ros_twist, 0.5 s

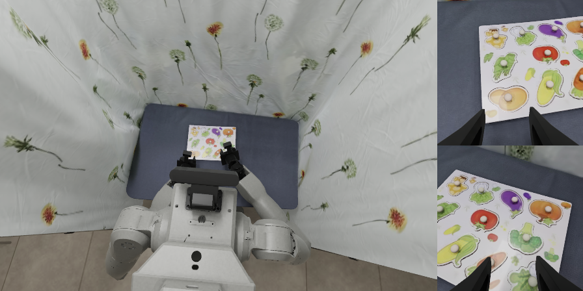R 442 -61 106, 74 33 -59, 40 -91 0, 42. L 378 131 105, 80 -10 -60, -13 -99 0, 41. Camera 37 -35 1371, 32 1 -95, 8 -100 2

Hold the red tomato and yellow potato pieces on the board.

finished: true
